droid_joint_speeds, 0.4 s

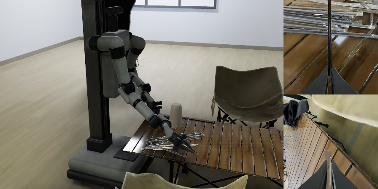R joints -2 -11 37 -74 38 29 -7, 620 -315 71, 88 -5 -48, -45 -43 -78, 7. L joints 27 36 -39 -128 -5 39 -2, 334 -29 62, 51 -50 -70, -70 -72 1, 4. Torso joints 400. Base. Camera 865 -1674 875, -34 88 -34, 93 36 0

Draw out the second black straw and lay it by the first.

[0.00, 0.00, 0.00, 0.00, 0.00, 0.00, 0.00, 0.98, 0.02, 0.03, 0.00, -0.01, 0.00, -0.01, 0.00, 0.98, 0.000, 0.000, 0.000, 0.000]
